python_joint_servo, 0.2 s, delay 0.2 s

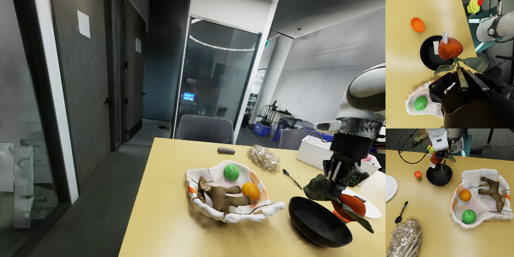R joints -14 -18 13 -136 10 103 -71, 376 28 203, -26 12 -96, -87 40 29, 6. Camera 106 520 441, 93 -14 -33, -9 -98 16
arm.servo_j([-0.243, -0.322, 0.228, -2.375, 0.173, 1.800, -1.239])
arm.gripper.move(0.006)

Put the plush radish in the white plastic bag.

arm.servo_j([-0.199, -0.224, 0.262, -2.278, 0.200, 1.784, -1.244])
arm.gripper.move(0.000)
